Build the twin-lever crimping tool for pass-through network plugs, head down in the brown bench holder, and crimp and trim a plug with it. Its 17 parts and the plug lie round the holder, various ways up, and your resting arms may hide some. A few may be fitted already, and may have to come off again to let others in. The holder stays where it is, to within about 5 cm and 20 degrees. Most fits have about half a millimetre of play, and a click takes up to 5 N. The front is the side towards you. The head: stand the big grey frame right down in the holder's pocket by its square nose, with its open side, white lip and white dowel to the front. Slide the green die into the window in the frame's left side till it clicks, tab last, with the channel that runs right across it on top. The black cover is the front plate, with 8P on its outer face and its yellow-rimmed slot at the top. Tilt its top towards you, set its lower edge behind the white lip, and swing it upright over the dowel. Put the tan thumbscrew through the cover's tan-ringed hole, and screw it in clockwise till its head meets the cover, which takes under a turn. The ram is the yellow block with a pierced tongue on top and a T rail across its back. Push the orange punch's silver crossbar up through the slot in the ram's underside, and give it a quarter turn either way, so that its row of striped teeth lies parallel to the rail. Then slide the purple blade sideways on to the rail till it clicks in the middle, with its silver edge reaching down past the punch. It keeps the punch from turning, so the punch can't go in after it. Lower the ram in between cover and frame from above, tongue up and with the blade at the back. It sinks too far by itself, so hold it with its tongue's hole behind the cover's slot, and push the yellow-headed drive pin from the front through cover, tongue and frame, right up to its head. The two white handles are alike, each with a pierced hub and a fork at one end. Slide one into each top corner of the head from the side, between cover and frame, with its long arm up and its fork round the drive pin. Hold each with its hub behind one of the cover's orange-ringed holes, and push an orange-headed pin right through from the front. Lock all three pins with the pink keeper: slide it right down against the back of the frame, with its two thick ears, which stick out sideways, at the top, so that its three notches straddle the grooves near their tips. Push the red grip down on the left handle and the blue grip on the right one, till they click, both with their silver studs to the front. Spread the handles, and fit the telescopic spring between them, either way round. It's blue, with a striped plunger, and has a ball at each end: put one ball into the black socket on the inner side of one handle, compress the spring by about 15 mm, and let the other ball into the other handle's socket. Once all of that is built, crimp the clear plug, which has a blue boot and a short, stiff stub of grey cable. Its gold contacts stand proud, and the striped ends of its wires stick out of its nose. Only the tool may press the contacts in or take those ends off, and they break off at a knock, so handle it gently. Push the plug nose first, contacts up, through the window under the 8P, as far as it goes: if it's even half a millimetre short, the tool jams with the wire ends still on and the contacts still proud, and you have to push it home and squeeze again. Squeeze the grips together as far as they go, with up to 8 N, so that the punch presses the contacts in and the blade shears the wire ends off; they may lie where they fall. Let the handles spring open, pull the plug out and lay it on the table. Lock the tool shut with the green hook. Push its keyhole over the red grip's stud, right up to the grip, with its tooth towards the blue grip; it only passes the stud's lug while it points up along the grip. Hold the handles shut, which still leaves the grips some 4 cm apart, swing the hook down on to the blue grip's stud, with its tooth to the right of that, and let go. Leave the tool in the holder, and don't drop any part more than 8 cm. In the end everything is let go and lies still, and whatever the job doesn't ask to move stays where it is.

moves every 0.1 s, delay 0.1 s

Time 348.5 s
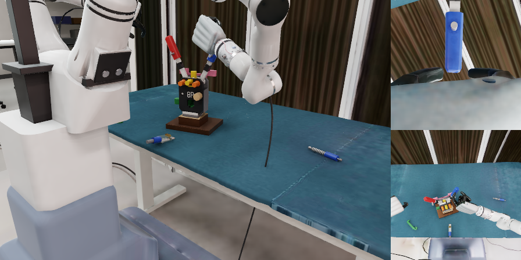C520 R521519493530525592417460539033e536495396 L450518538530586542590489459034e379436503

R506508486498504503500
R511512490498506503500
R512513493498507504500
R511513494498507504500
R517518491497510505500
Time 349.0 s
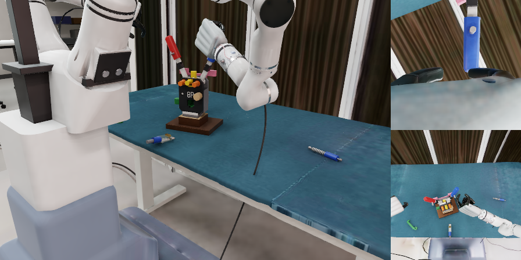C520 R524523488537529588423457547033e537496391 L450518538530586542590489459034e379436503

R523523488496513508500
R515516491497508506500
R515515492498508505500
R520519490497511506500
R524525487496514508500
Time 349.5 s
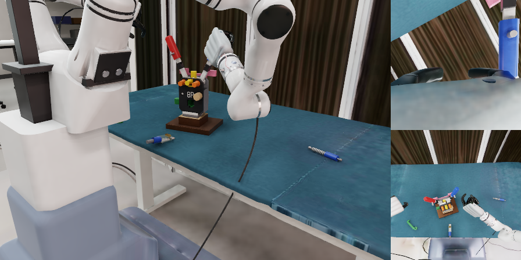C520 R533531483549537579437453561033e536501386 L450518538530586542590489459034e379436503

R525524487496514508500
R515515492498508506500
R516514492498508506500
R522518489497512507500
R527524486496515508500
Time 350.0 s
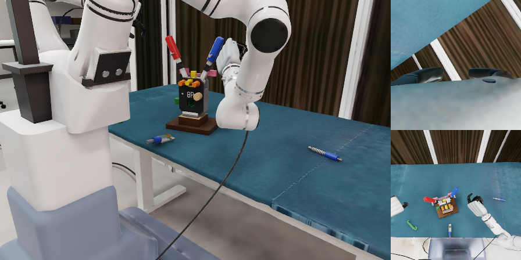C520 R544540478558547566456450574033e534506381 L450518538530586542590489459034e379436503

R525524487496514509500
R515515492497508506500
R515514492497509506500
R522518489497512507500
R526522486496515509500
